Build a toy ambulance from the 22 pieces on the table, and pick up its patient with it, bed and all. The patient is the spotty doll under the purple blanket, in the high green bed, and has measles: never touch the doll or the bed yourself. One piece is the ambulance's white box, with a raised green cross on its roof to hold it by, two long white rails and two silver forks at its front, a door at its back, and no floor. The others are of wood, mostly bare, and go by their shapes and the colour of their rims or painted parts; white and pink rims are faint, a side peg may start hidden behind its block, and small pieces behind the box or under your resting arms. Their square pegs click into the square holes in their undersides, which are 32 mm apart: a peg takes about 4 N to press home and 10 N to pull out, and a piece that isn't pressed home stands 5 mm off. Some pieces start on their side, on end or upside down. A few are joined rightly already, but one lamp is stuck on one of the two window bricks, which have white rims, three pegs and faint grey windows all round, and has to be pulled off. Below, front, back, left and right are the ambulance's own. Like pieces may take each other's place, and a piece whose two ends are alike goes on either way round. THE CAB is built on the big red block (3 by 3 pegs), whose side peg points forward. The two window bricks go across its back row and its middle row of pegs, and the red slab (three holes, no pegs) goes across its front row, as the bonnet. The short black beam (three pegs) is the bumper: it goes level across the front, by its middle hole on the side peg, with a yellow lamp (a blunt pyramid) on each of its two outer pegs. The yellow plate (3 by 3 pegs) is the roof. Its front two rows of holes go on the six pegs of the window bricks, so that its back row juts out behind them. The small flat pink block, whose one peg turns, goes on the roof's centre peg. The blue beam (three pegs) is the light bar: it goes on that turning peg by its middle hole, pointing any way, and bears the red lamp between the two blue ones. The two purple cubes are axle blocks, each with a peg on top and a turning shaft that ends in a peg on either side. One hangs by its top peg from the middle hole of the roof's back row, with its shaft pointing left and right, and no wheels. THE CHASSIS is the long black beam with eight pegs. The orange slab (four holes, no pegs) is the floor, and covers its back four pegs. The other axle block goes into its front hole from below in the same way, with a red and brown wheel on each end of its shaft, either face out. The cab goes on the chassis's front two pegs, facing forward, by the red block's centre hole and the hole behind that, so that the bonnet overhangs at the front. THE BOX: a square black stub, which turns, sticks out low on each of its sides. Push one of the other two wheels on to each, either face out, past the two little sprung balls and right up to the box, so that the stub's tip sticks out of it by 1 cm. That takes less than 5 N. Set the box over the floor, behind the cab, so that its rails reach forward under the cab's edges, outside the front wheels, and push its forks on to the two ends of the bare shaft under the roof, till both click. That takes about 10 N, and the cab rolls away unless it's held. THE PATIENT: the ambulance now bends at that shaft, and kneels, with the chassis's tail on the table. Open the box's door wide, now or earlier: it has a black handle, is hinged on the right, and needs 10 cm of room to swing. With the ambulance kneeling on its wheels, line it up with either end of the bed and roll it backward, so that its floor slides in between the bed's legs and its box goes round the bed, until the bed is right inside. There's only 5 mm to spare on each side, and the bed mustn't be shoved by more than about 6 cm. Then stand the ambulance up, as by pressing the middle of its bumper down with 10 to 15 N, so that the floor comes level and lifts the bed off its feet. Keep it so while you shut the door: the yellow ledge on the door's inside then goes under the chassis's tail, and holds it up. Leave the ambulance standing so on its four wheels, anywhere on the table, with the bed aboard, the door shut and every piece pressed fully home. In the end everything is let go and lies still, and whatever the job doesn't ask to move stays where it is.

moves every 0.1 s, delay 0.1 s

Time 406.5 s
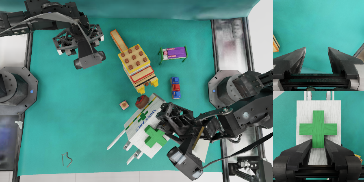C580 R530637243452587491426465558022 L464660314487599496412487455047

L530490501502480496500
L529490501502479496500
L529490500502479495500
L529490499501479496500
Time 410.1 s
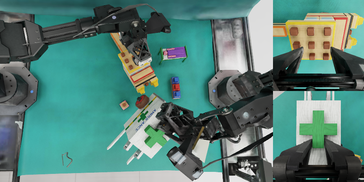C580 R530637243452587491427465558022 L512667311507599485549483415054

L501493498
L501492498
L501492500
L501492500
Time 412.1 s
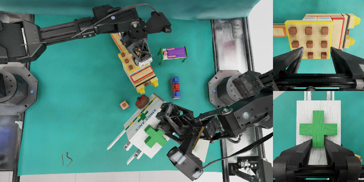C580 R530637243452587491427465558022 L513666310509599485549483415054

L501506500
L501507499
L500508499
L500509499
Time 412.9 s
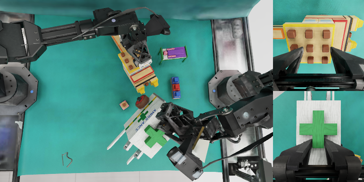C580 R530637243452587491427465558022 L513670310510598485550483415054

L500506498
L500505497
L500504498
L500504498499501501460
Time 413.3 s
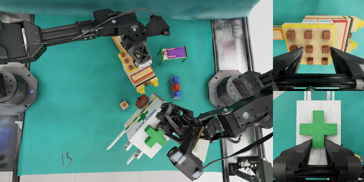C580 R530637243452587491427465558022 L513670310510598485550483415054

L500504499500501501460
L500504499500501501460
L500504499500501501460
L500504499500501501460
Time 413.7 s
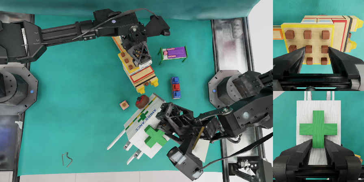C580 R530637243452587491427465558022 L513670310510598485550482415045

L501504498
L501503499
L500503499
L501503500
L500503499
L500503499
L500503499
L500504499
L500503499
L502479500501501498490
L503456501502503494490
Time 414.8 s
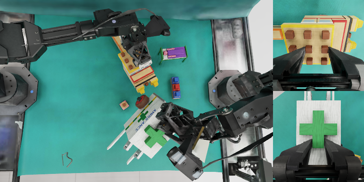C580 R530637243452587491427465558022 L513670310509599485549483415045

L495460502502508496490
L487468505503512496490
L481472508503516496490
L479472508504517495490
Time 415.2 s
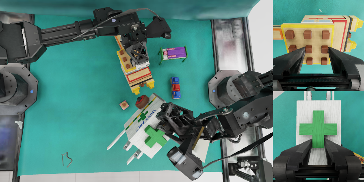C580 R530637243452587491427465558022 L510666309504599486535485407045

L479473509504518495490
L478475510504518495490
L476476511503517495490
L476477511503517495490
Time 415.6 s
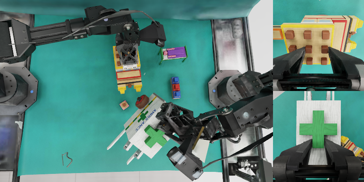C580 R530637243452587491427465558022 L503664309501599487509487401045

L476479511503517496490
L477479510503518496490
L475481509503518496490
L475481509503518496490
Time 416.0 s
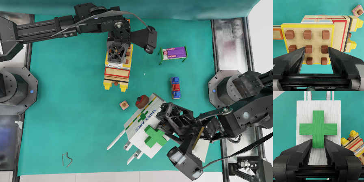C580 R530637243452587491427465558022 L495663311498599490482489402045

L475482508502518496490
L475484508502517497490
L475485508502517497490
L475485508501518497490
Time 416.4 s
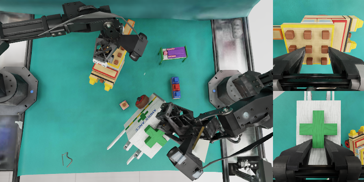C580 R530637243452587491427465558022 L488662311495600491460490409045

L474487507501518498490
L474488507501517498490
L473489505501518498490
L474489505500518498490
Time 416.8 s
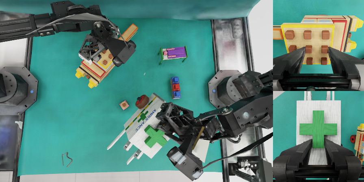C580 R530637243452587491427465558022 L478661312492599493435490425045

L474490505500518498490
L474492505500517499490
L472493505500517499490
L472493504500517499490
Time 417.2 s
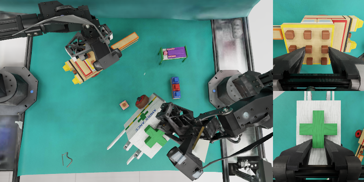C580 R530637243452587491427465558022 L471661312489599495420488442045

L473495504499518499490
L473495504499518500490
L473497503499517500490
L472498502499517501490
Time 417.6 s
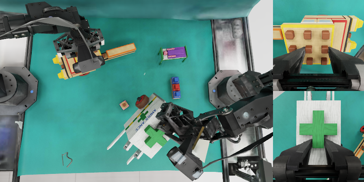C580 R530637243452587491427465558022 L462661311486599496406485468045

L481497503499510500490
L485502504499506500490
L488506503499505499490
L487507503499504499490
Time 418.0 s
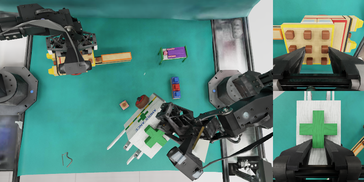C580 R530637243452587491427465558022 L456663311484599497403484482045

L490505503500503499490
L492503503500502499490
L494503503
L495504503499499500490
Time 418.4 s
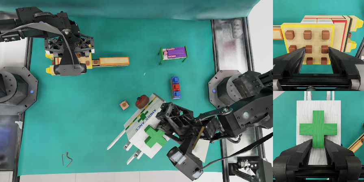C580 R530637243452587491427465558022 L454666311484599498402483488045

L496505503
L497507502
L497505503
L497503503499497501490
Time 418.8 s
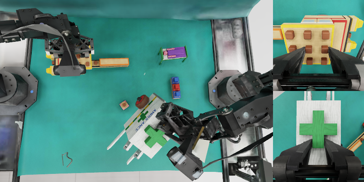C580 R530637243452587491427465558022 L454667311484599498402484488045

L497502502
L498501503
L498501504
L497501503
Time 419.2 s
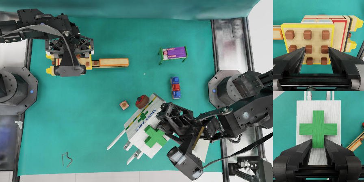C580 R530637243452587491427465558022 L454668311483599497402483488045

L498500503
hold
hold
hold
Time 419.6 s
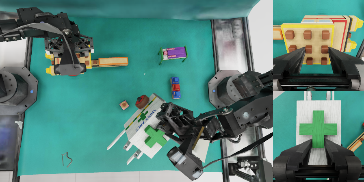C580 R530637243452587491427465558022 L454668312483599496402483487045

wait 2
R495488508499503501490 L500503501
R490476516497506501490 L499506501
R490476516497506502490 L499506501501500500490
R486484526496508500490 L499505500
R485493534496510498490 L499504500
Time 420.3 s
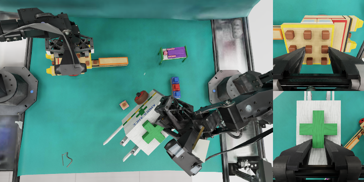C580 R527631248451587491430467564022 L454669312483599497402483486045

R483497538496512497490 L500504499
R483499541496513497490 L499504500
R485500540495512497490 L499504499
R486500541495512497490 L500504499
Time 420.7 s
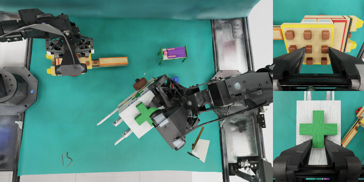C580 R523631260453588494438472573022 L453670312483599497402483486045

R489499529496508498490 L500503499
R491499531496509498490 L499502499
R492499533495509498490
R491499540494511498490
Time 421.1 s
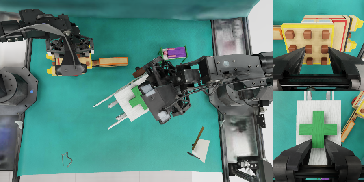C580 R519631271455589495446478581022 L454670312483599497402483486045

R493499532496509499490 L499502499
R494498532496509499490
R496498532495508499490
R495498540494510499490
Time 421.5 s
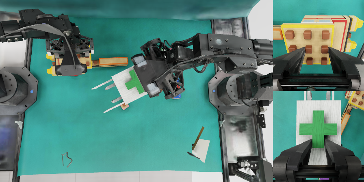C580 R517632282456590495455483588022 L453670312483599497402483486045

R497499533496509500490
R498498532495509500490
R499497532494508501490
R499497539494510501490 L499502499
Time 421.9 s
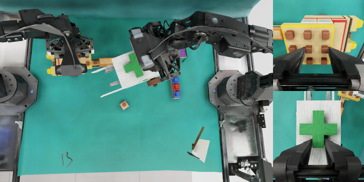C580 R516632295456590495465489593022 L453670312483599497402483486045

R500497533496508500490
R501497531496508501490 L499502500
R501497532495508501490 L499501499
R502497538494509502490
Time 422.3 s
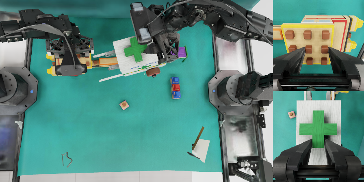C580 R517631305456590495474492596022 L453670312483599497402483486045

R495504540494510502490
R486511535495509502490
R484510519496505502490 L499502499
R486506505498502502490
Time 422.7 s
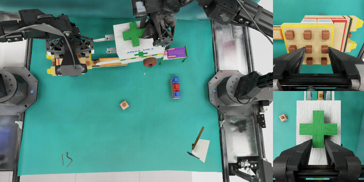C580 R514635319455589495486498599022 L453670312483599497402483486045

R494513499498500500490
R500523497497500499490
R502529495497500498490
R502530496
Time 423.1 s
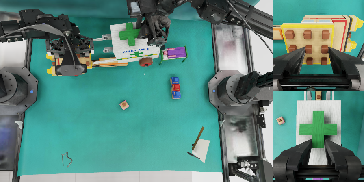C580 R513639319455589495487499599022 L453670312483599497402483486045

R501527496
R500527497
R500526497
R500525496
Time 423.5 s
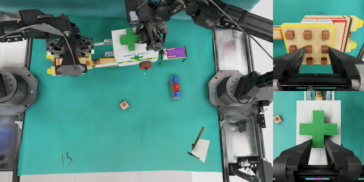C580 R513649319455589495487499599022 L453670312483599497402483486045

R500518495
R498516495
R497513495
R498510495
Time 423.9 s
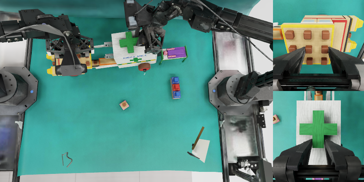C580 R512654319455589495487499599022 L453670312483599497402483486045

R497507495499499500490
R495503496
R493502496499499501490
R497503497
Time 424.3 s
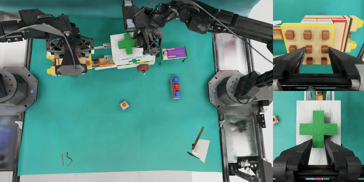C580 R511656319456590494487500599022 L453670312483599497402483486045

R499503496499500500490
R501502497
R501502497
R501502496
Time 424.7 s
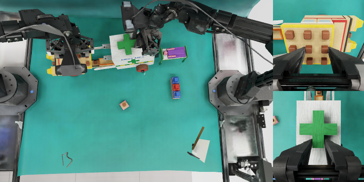C580 R510656319455589495487499599022 L453670312483599497402483486045

R501502497
R501502496
R502502497
R501502497
R501502497
R501501498
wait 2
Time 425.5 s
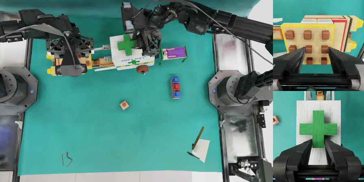C580 R511656318456589494487500599022 L453670312483599497402483486045

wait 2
R496500502
R491501503500499501490
R487501502
R483497501
R483498500
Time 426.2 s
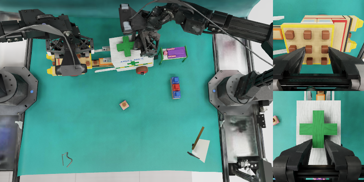C580 R509659318457590493487502599022 L453670312483599497402483486045

R485500501502500502490
R492510499501500501490
R498518499500500499490
R499523499
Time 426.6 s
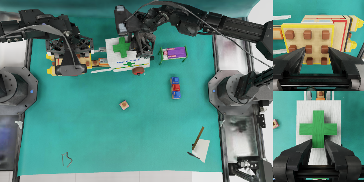C580 R506661318456589493487501599022 L453670312483599497402483486045

R499524498
R497518498
R495515497
R491508498501498501490
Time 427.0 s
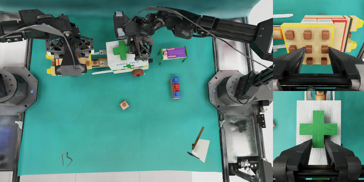C580 R505668318457590493488502599022 L453670312483599497402483486045

R490503499502498502490
R488498500502499503490
R487494501502499503490
R489493501502499503490
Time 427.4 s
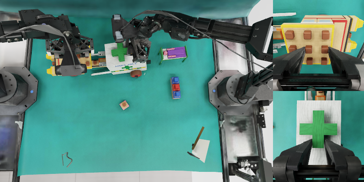C580 R503670317457590493487502599022 L453670312483599497402483486045

R489494502501499503490
R488495501
R487495501
R490495500
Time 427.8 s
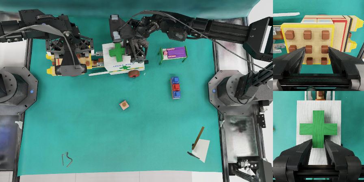C580 R501670317456590493486502599022 L453670312483599497402483486045

R493496502
R494495502
R494495501
R495495503
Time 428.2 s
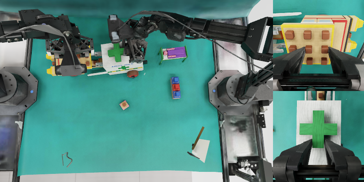C580 R501670317456590493486501599022 L453670312483599497402483486045

R495495501
R496496502
R497496502
R498498500
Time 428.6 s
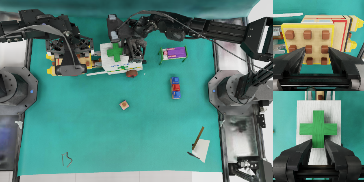C580 R499670317455589493486501599022 L453670312483599497402483486045

hold
R499498501
hold
hold
hold
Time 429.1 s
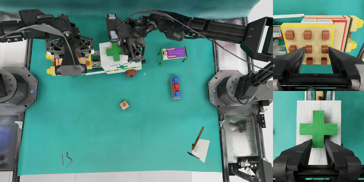C580 R499669317455589493486500599022 L453670312483599497402483486045

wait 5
R498502500
R495502500
R495502499
R494503499
R493502498
R494502499
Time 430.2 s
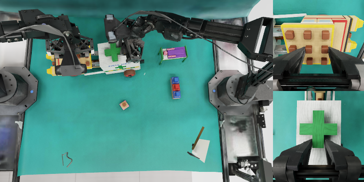C580 R497670317455589493485500599022 L453670312483599497402483486045

R494501499
R493500499
R492500500
R491500499
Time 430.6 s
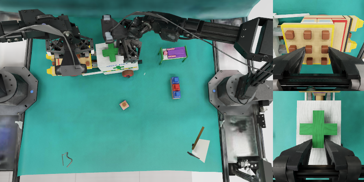C580 R495670317455589493486500599022 L453670312483599497402483486045

R491500498
R492499499
R493498499
R493497499
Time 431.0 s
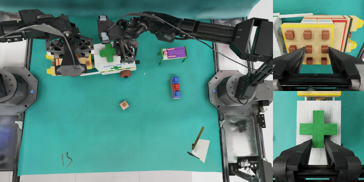C580 R492670317455589493486500599022 L453670312483599497402483486045

R492498498
R492497498
R491496498
R489496497
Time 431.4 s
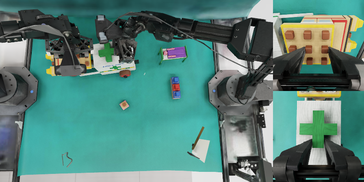C580 R492670317456590493485501599022 L453670312483598497403482486045

R500500500500500500490 L502501500
R500500500 L503501500
L503501500
L503501501
